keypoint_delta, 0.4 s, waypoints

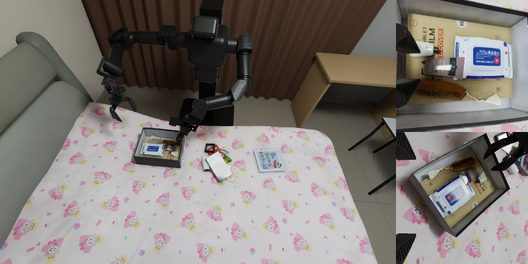R -439 911 878, 37 88 -29, -63 0 -77, 108. L -139 1065 804, -38 92 -6, 6 9 99, 42. Camera 1185, 0 76 64, 100 0 0

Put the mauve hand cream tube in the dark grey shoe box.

R500500500497500497502500504 L566420511498500495498500504
